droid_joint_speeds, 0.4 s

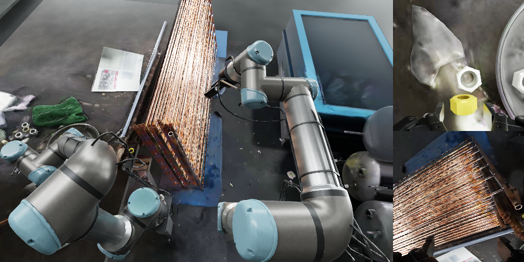R joints 95 -101 101 -108 -66 -51, 457 31 361, 26 43 -87, -86 50 -1, 87. L joints 153 -86 125 -128 -90 163, 82 698 55, 0 0 -100, 98 -19 0, 59. Camera -164 45 1037, 51 4 -86, 11 -99 2

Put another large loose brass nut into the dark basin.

[0.00, 0.00, 0.00, 0.00, 0.00, 0.00, 0.00, 0.00, 0.09, 0.04, -0.13, 0.00, 0.00, 0.39]
